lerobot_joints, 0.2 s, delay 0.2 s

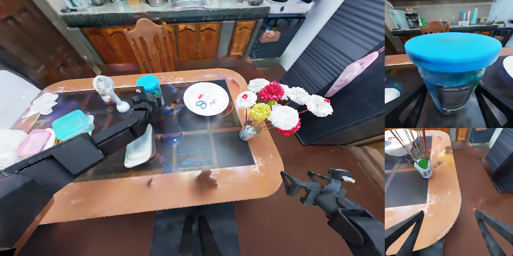R joints 53 15 -33 -127 -33 15 31, 270 -363 101, 79 0 -62, 0 -100 0, 99. L joints 28 -39 -57 92 54 43 -1, 653 256 107, 97 1 -24, 1 -100 -2, 90. Torso joints 68. Base. Camera 216 27 533, 50 0 -87, 1 -100 0
{"right_j1.pos": 53.2, "right_j2.pos": 14.9, "right_j3.pos": -33.0, "right_j4.pos": -126.9, "right_j5.pos": -32.6, "right_j6.pos": 15.5, "right_j7.pos": 30.8, "right_grip.pos": 99, "left_j1.pos": 28.1, "left_j2.pos": -39.1, "left_j3.pos": -56.5, "left_j4.pos": 92.2, "left_j5.pos": 53.6, "left_j6.pos": 42.7, "left_j7.pos": -0.8, "left_grip.pos": 90, "t1.pos": 68.1, "forward.pos": 0.0, "left.pos": 0.0, "turn_left.pos": 0.0}

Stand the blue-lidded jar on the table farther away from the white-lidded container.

{"right_j1.pos": 53.2, "right_j2.pos": 14.9, "right_j3.pos": -33.0, "right_j4.pos": -126.9, "right_j5.pos": -32.6, "right_j6.pos": 15.5, "right_j7.pos": 30.8, "right_grip.pos": 99, "left_j1.pos": 29.3, "left_j2.pos": -36.8, "left_j3.pos": -55.5, "left_j4.pos": 86.1, "left_j5.pos": 54.8, "left_j6.pos": 41.0, "left_j7.pos": 1.0, "left_grip.pos": 84, "t1.pos": 68.1, "forward.pos": 0.0, "left.pos": 0.0, "turn_left.pos": 0.0}
